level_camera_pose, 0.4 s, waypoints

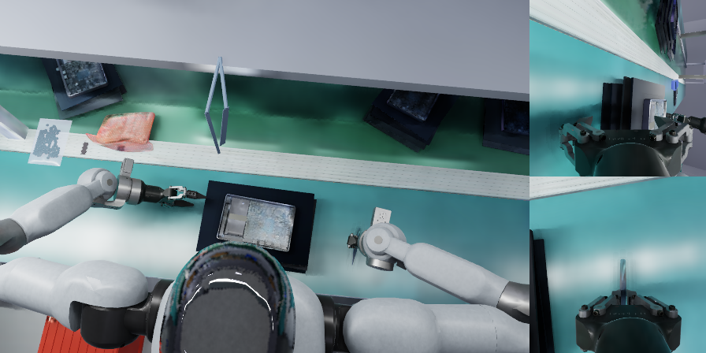R 293 1196 192, 3 99 14, 96 0 -27, 10. L -181 1167 319, 88 48 -1, 48 -88 -1, 102. Camera 1228, 1 95 32, 100 -1 0
R573799298503599514596500473010 L455792330588548499548412499102

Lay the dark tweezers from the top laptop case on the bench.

R573802298503599514596500474000
